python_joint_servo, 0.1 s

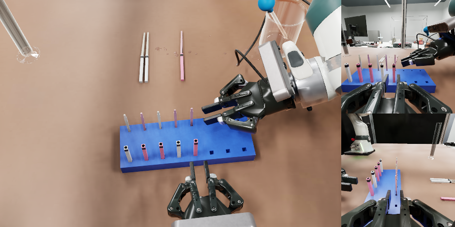R joints -23 64 61 -122 70 164 -155, 397 -35 66, -13 92 -38, 99 14 0, 22. L joints -105 51 18 -105 70 105 -152, 270 -13 73, 98 13 -16, 13 -99 0, 22. Camera 6 0 706, 52 6 -85, 5 -100 -5
right.servo_j([-0.405, 1.118, 1.066, -2.132, 1.224, 2.856, -2.713])
right.gripper.move(0.022)
left.servo_j([-1.839, 0.898, 0.306, -1.833, 1.216, 1.832, -2.644])
left.gripper.move(0.022)

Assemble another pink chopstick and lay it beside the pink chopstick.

left.servo_j([-1.835, 0.910, 0.307, -1.829, 1.219, 1.839, -2.654])
